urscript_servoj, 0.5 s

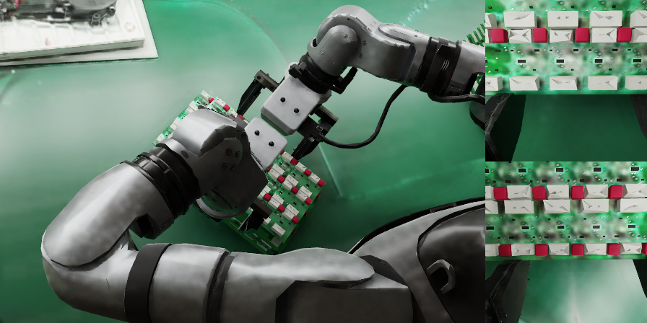R joints -69 -33 69 21 5 6 70, 265 -30 39, -22 31 -93, 82 57 0, 79. L joints -48 54 -51 -29 -97 73 40, 194 67 36, 19 -29 -94, -82 -57 1, 79. Camera -30 373 724, 33 -44 -84, -33 -88 33
servoj([-1.2103, -0.5780, 1.2121, 0.3671, 0.0949, 0.1009, 1.2142]) # right
rq_move(1) # right
servoj([-0.8435, 0.9398, -0.8964, -0.4978, -1.6872, 1.2759, 0.7050]) # left
rq_move(3) # left

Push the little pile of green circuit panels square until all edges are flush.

servoj([-1.2119, -0.5731, 1.2054, 0.4755, 0.1006, -0.0116, 1.2429]) # right
rq_move(2) # right
servoj([-0.7965, 1.0083, -0.8757, -0.5674, -1.6420, 1.2364, 0.6446]) # left
rq_move(0) # left
